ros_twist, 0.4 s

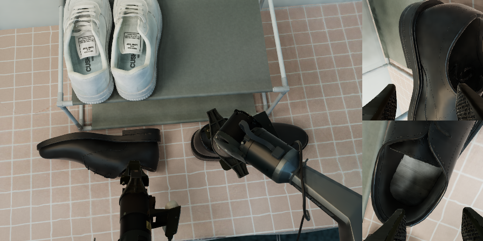R 275 -80 138, 14 -1 -99, -93 -34 -13, 43. L 234 116 126, 82 2 -58, -57 19 -80, 45. Camera 94 31 956, 29 -3 -96, -10 -99 0

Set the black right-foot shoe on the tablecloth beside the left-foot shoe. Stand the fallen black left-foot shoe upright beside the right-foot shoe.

right_twist: {linear: {x: -0.019, y: -0.012, z: -0.112}, angular: {x: -0.20, y: 0.20, z: 0.02}}
right_gripper: {position: 0.043}
left_twist: {linear: {x: 0.050, y: -0.010, z: -0.071}, angular: {x: 0.00, y: 0.00, z: 0.00}}
left_gripper: {position: 0.044}
